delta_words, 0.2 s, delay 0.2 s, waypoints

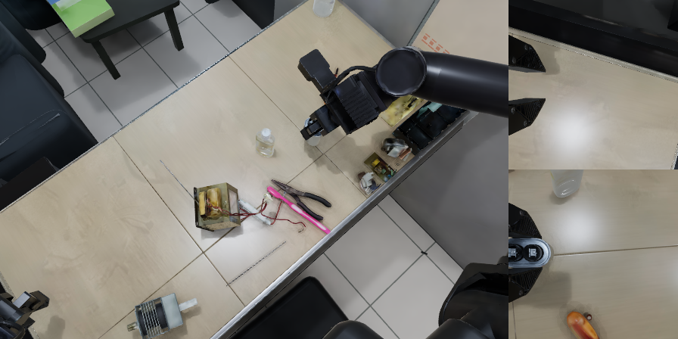R 146 821 389, -14 97 21, 82 0 57, 34. L -435 771 -30, -15 98 11, 58 0 82, 32. Camera 904, 0 95 33, 100 0 0

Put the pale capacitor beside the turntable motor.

R right 74 up 2 near 58 ccw 4 close 34 L near 1 tipaway 0 close 1
